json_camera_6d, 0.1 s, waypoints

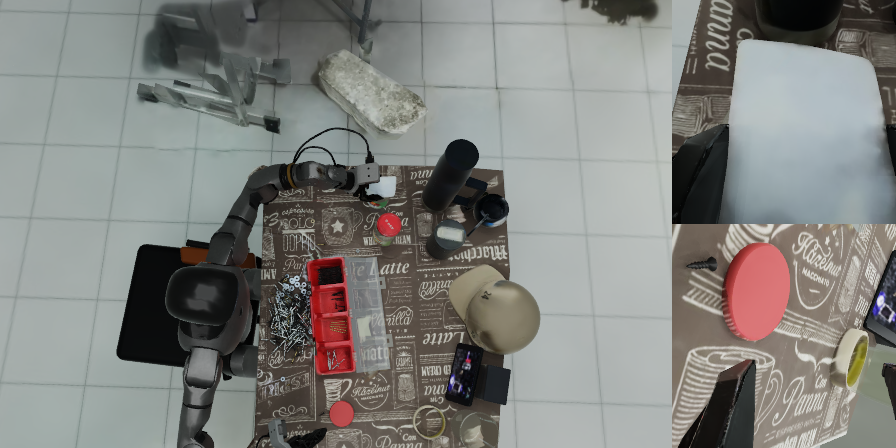R -43 524 1301, 71 -30 63, 45 -49 -74, 48. L 115 -100 1404, 79 9 61, 8 96 -25, 58. Camera 1476, -1 -25 -97
{"right": {"position": [-0.043, 0.524, 1.301], "rotation": [-0.538, -0.816, 0.211, 0.452, -0.491, -0.745], "gripper": 0.048}, "left": {"position": [0.115, -0.100, 1.404], "rotation": [0.612, -0.246, -0.752, 0.079, 0.965, -0.252], "gripper": 0.058}}

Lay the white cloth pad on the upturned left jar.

{"right": {"position": [-0.044, 0.523, 1.301], "rotation": [-0.537, -0.817, 0.212, 0.453, -0.491, -0.745], "gripper": 0.048}, "left": {"position": [0.116, -0.103, 1.408], "rotation": [0.613, -0.251, -0.749, 0.093, 0.964, -0.248], "gripper": 0.048}}
